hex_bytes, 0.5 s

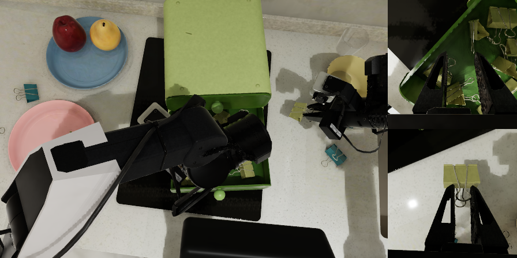R 253 666 232, -48 83 29, 52 1 85, 15. L -22 601 139, -21 92 34, 69 -12 72, 27. Camera 760, 0 96 28, 100 0 0

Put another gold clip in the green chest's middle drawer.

A155FE6A07037C699FFFF96663986A7B5810970B9D
